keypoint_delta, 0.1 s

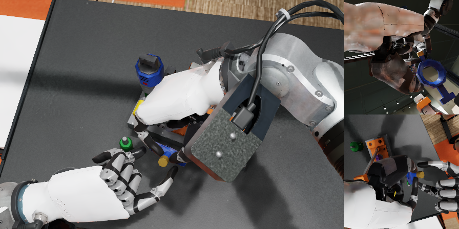R -8 531 174, -8 90 -42, -88 13 45, 10, tips 10 91 180, 0 116 179, -11 82 116, -28 85 117, -46 87 119. L -24 553 175, 76 18 63, -59 58 55, 65, tips 6 -62 187, -4 -145 182, -16 -84 118, -33 -83 117, -51 -87 118. Camera 765, 0 91 41, 100 0 0

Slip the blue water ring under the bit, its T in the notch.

R500500500491501505509499496t500500500i500500500 L500502499496506503505497497t500499500i500501500m500500500
